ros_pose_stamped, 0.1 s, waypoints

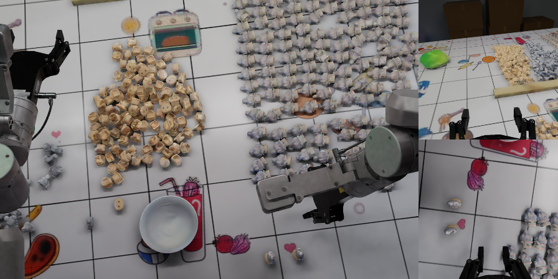R 270 -151 52, -3 31 -95, 99 13 1, 29. L 563 247 148, 95 -11 -29, -12 -99 -4, 70. Camera 126 27 874, 31 -4 -95, -13 -99 0
right_pose: {position: {x: 0.2703, y: -0.1511, z: 0.0520}, orientation: {x: -0.650, y: -0.744, z: -0.108, w: 0.114}}
right_gripper: {position: 0.0289}
left_pose: {position: {x: 0.5631, y: 0.2472, z: 0.1483}, orientation: {x: 0.801, y: -0.060, z: 0.596, w: 0.022}}
left_gripper: {position: 0.0700}

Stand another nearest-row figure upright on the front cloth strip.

right_pose: {position: {x: 0.2849, y: -0.1486, z: 0.0479}, orientation: {x: -0.646, y: -0.758, z: -0.062, w: 0.062}}
right_gripper: {position: 0.0282}
